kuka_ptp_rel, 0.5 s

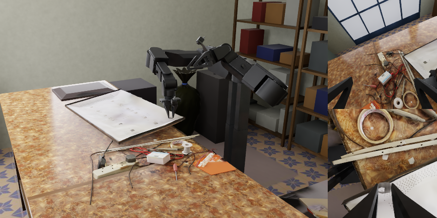R joints -94 -2 102 -85 -96 -4 69, 390 144 126, 1 16 -99, 99 -15 -1, 20. L joints 91 -75 -53 142 63 44 -83, 348 302 419, 93 1 -38, -11 -94 -31, 99. Camera 999 1681 767, -33 -88 -34, -94 35 0

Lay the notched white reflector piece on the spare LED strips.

R: PTP_REL {A1 2.39, A2 -6.45, A3 1.85, A4 2.50, A5 2.73, A6 4.66, A7 -1.54}
R: GRIP(15.8)
L: GRIP(98.9)
